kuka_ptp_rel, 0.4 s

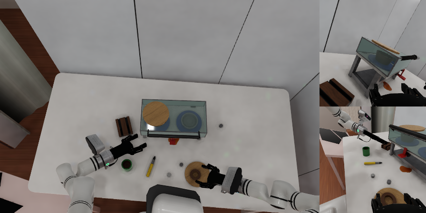R joints 19 65 9 89 -152 -23 13, 240 -156 72, 33 70 -64, 91 -42 1, 64. L joints -33 -120 162 -21 -24 90 -68, 380 112 90, 51 -82 -26, -70 -57 43, 64. Camera 35 32 1284, 39 -1 -92, 0 -100 1

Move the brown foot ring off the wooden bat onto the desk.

R: PTP_REL {A1 2.54, A2 3.23, A3 -0.31, A4 -0.56, A5 0.69, A6 6.05, A7 0.69}
